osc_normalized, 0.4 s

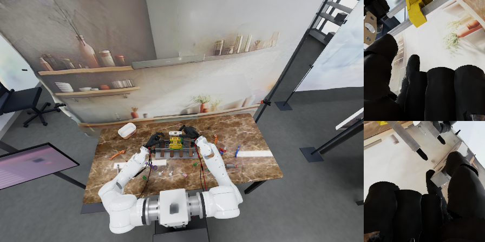R 504 -61 328, 7 100 0, -100 7 3, 21, tips 11 -125 206, 17 -157 189, -24 -127 100, -12 -128 91, 9 -120 81. L 525 72 249, -9 -96 25, 100 -10 -1, 27, tips -24 125 203, -13 155 194, -28 125 101, -16 123 93, 2 118 87. Camera -116 -40 1262, 62 -4 -79, -9 -100 -2

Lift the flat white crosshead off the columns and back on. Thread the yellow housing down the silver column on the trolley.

[0.064, 0.034, -0.016, -0.001, 0.015, 0.010, 1.00, 0.000, 0.000, 0.000, 0.000, 0.000, 0.000, 0.000, 0.000, 0.000, 0.000, 0.000, 0.000, 0.000, 0.000, 0.000, 0.002, 0.058, 0.001, 0.000, 0.000, 0.000, 0.41, 0.000, 0.000, 0.000, 0.000, 0.000, 0.000, 0.000, 0.000, 0.000, 0.000, 0.000, 0.000, 0.000, 0.000, 0.000]
